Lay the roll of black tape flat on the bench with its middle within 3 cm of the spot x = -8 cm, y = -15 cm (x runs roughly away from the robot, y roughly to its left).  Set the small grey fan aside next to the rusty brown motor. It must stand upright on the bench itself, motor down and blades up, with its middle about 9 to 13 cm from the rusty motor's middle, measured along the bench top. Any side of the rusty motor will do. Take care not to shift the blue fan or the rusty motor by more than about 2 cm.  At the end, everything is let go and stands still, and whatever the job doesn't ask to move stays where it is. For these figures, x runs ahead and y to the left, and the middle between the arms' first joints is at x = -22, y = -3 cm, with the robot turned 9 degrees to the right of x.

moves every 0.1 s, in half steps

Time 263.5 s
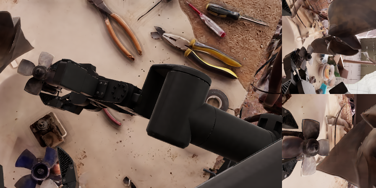C579 R445691296422557525531500595057e572654249 L444660261475527593597504525108e489607128

R496548505e513496533
R502538505
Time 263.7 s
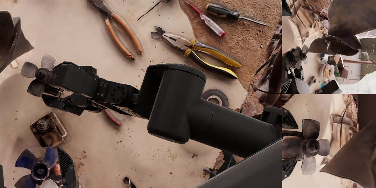C579 R445696297422558525531500595057e573654252 L444660261475527593597504525108e489607128

R499522504
R500518500
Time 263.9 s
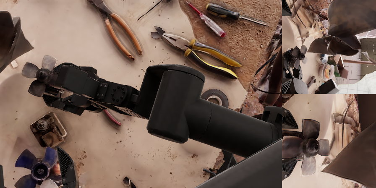C579 R445698297422557525531500595057e573654252 L444660261475527593597504525108e489607128

R500510500e511496528
R500508500e513494535
